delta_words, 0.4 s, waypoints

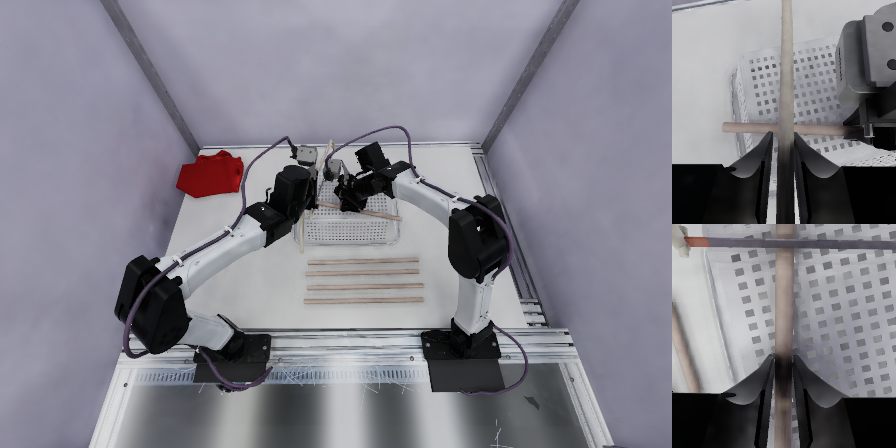R 10 736 502, -68 71 18, 24 -1 97, 14. L -81 640 493, 20 42 88, 98 -1 -21, 15. Camera 860, -1 86 51, 100 2 0

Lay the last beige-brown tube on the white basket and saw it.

R tipaway 0 close 14 L left 5 down 7 near 13 tipnear 6 tipleft 2 close 1
